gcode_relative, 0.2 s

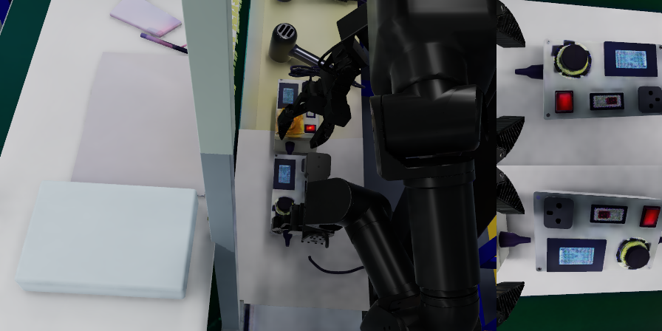R 151 -120 106, 37 27 -89, 92 1 38, 76. L 139 119 103, 10 -29 -95, -99 0 -10, 77. Camera 212 715 1347, 4 -52 -85, -100 -7 0

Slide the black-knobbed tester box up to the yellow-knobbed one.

T1 G91 G1 X6.6 Y-0.7 Z12.1 A0.0 B0.0 C0.0 S74.8
T2 G91 G1 X-4.5 Y3.9 Z13.8 A0.0 B0.0 C0.0 S76.0
